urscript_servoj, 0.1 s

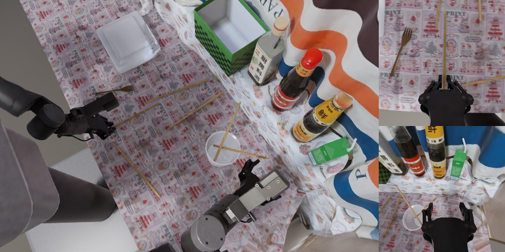R joints -11 9 -1 -105 5 37 6, 479 -227 232, 82 12 -55, 13 -99 -1, 72. L joints 12 38 62 -96 -60 3 49, 190 164 15, 46 0 -89, 0 -100 0, 13. Camera 262 -217 940, 16 26 -95, 86 -50 1
servoj([-0.1994, 0.1509, -0.0120, -1.8356, 0.0848, 0.6390, 0.1115]) # right
rq_move(0) # right
servoj([0.2134, 0.6652, 1.0834, -1.6831, -1.0405, 0.0528, 0.8601]) # left
rq_move(210) # left

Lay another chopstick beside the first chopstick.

servoj([0.2217, 0.6893, 1.0719, -1.7608, -1.0598, 0.0736, 0.9084]) # left
rq_move(177) # left
